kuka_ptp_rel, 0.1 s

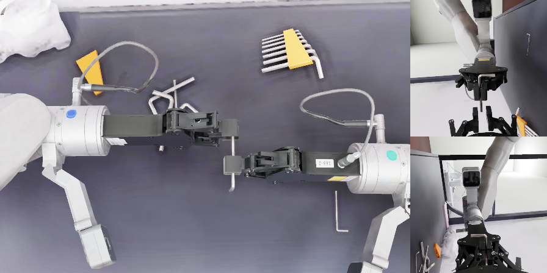R joints 43 33 -76 -61 -69 -48 -58, 398 -3 130, 1 99 14, 1 -14 99, 2. L joints -57 36 91 -59 57 -49 50, 438 4 130, -1 -100 0, 0 0 -100, 13. Camera 287 4 720, 24 4 -97, -1 -100 -4

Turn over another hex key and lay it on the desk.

R: GRIP(0.0)
L: GRIP(16.0)
